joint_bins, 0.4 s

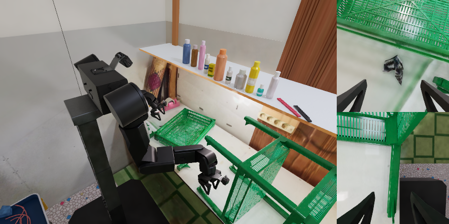R joints -12 -5 -30 -82 26 -60 80, 288 -413 90, -11 -40 -91, -99 -1 13, 54. L joints 19 -31 -19 70 24 -50 -44, 441 240 97, 31 -45 -84, -83 -55 -2, 83. Camera -181 -690 900, 49 66 -56, 80 -59 0

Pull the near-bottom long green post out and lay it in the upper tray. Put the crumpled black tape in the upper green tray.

122 125 115 133 134 124 129 141 134 129 122 117 124 120 132 215
